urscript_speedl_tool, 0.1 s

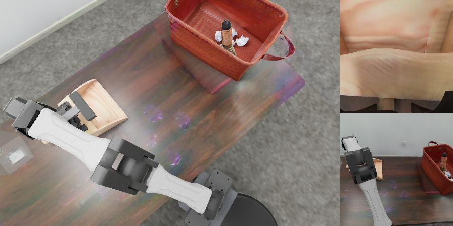R -361 721 112, -7 99 15, 62 16 -77, 57. Camera 757, 0 97 25, 100 0 0

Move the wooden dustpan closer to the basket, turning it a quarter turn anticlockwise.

speedl(in_tool([0.003, -0.002, 0.001, 0.00, 0.00, 0.00]), a=5)
rq_move(60)
